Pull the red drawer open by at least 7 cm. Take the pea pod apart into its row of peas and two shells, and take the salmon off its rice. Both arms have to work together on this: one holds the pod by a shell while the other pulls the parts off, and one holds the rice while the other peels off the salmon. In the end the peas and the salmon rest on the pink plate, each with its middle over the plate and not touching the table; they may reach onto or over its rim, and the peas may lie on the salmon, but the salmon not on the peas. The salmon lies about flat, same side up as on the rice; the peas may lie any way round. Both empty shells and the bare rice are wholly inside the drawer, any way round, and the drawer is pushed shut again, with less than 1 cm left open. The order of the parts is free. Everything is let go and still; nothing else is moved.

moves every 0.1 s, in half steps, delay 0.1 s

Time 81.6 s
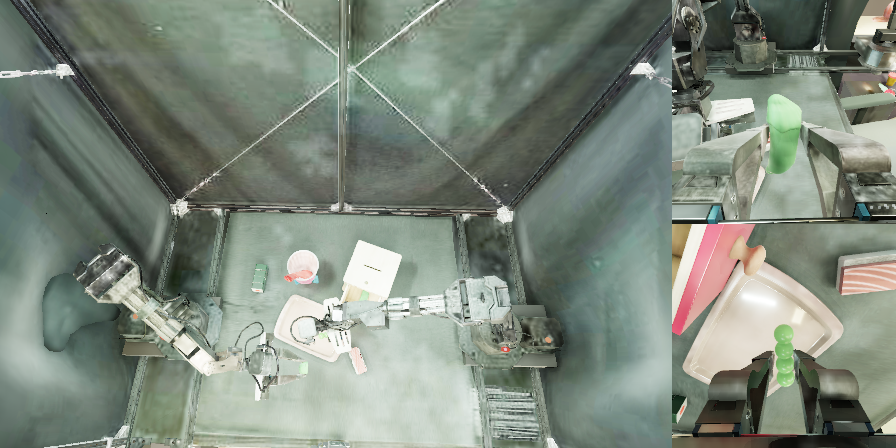C564 R494792304479598496525501403017 L480750275594533496504500600025

R497516512501498483490
R497512507501500487490
R497510503501500494490
R496508500
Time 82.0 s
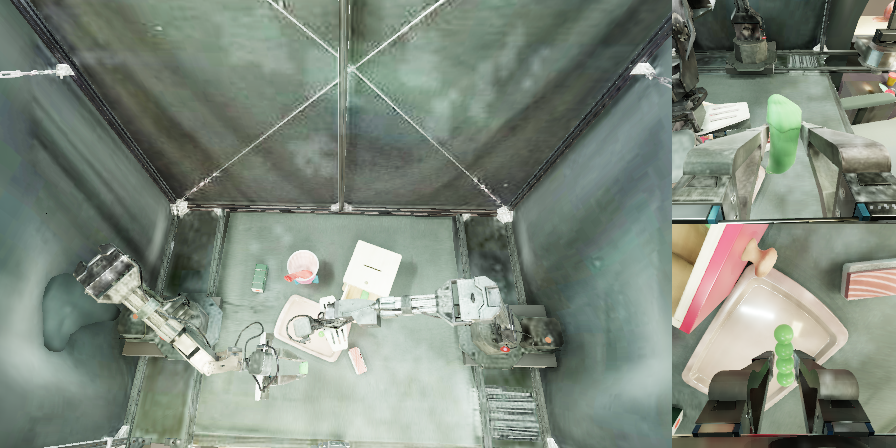C564 R494793305484599496526501403017 L480750275594533496504500600025

R498506499
R498506499
R498508499
R498506499
hold
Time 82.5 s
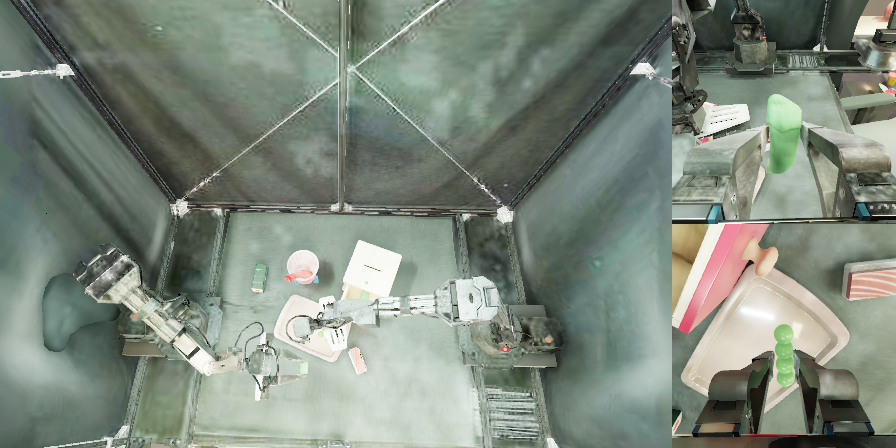C564 R493794305485599496526500403017 L480750275594533496504500600025

hold
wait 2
R504510500499500497490
R511520500
R509530504
